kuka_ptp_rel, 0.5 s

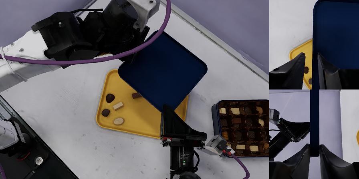R joints 33 98 43 53 -5 92, 374 8 211, 77 63 -3, -5 1 -100, 15. L joints -18 102 100 -47 -11 -18, 442 187 231, 68 -2 -73, 5 -100 8, 22. Camera 247 -6 762, 19 20 -96, 68 -73 -2

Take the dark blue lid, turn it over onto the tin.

R: PTP_REL {A1 0.43, A2 -0.79, A3 -0.19, A4 -0.60, A5 2.51, A6 -3.44}
R: GRIP(0.0)
L: PTP_REL {A1 1.66, A2 -0.85, A3 11.97, A4 -12.26, A5 0.91, A6 1.21}
L: GRIP(21.5)
